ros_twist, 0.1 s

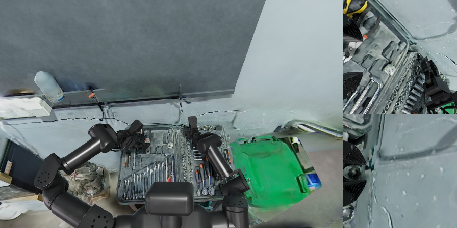R 664 -134 234, 76 13 -64, 16 -99 -1, 27. L 493 139 369, 35 -48 -80, -82 -57 -1, 53. Camera -85 -8 1469, 57 -1 -82, -4 -100 -1

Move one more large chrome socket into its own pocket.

right_twist: {linear: {x: 0.002, y: -0.001, z: -0.030}, angular: {x: 0.00, y: 0.00, z: 0.00}}
right_gripper: {position: 0.015}
left_twist: {linear: {x: 0.000, y: 0.000, z: 0.000}, angular: {x: 0.00, y: 0.00, z: 0.00}}
left_gripper: {position: 0.054}
